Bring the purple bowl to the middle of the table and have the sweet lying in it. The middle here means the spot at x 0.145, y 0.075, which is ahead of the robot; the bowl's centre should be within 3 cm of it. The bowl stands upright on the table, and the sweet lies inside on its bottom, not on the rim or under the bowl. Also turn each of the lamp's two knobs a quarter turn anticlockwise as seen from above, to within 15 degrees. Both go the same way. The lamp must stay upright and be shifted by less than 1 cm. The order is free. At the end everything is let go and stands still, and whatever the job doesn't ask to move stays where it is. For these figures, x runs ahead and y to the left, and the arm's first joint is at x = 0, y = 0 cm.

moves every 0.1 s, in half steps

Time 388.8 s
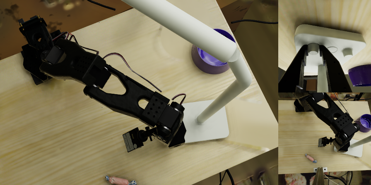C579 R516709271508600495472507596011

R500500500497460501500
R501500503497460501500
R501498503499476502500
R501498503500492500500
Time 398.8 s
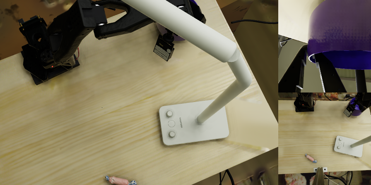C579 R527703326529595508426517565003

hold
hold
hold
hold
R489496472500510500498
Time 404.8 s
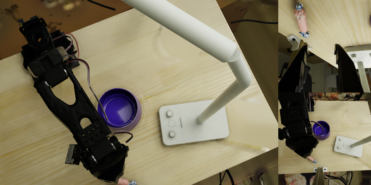C579 R491701253509599485521513597027

R498512471505500504500
R497512480503500503500
R496510483503502503500
R497508486
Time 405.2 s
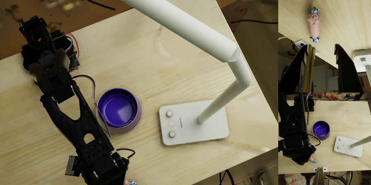C579 R490703249507599487522511597027

R497506490504500501500
R499506491
R502508490504498501500
R500508489
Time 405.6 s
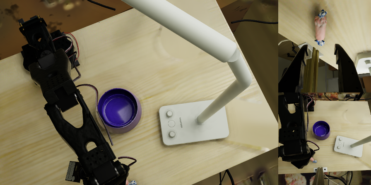C579 R490704246505599489522509597027

R501504492
hold
hold
hold
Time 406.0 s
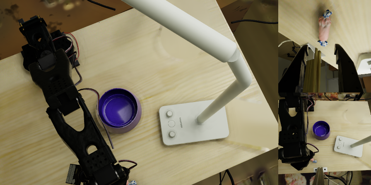C579 R490705245505599489522509597027

hold
R504516506507498503500
R510532513510498506500
R509524510507498505500
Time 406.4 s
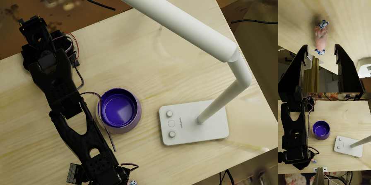C579 R490709246502600495521505598027

R509518506504498501500
R507522505
R505518504
R505510509502498501487
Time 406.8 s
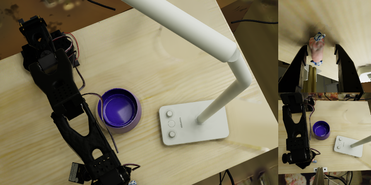C579 R490712247501600497520503598026

R508506507500498500487
R506506507500500500477
R507502505500500500483
R506498502498500499489
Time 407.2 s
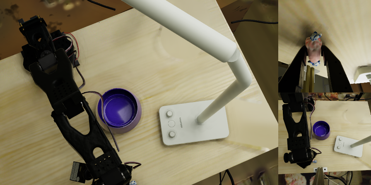C579 R491712248501600497519503598013

R506498502498500499489
R505484504500500500489
R505468504
R504474500
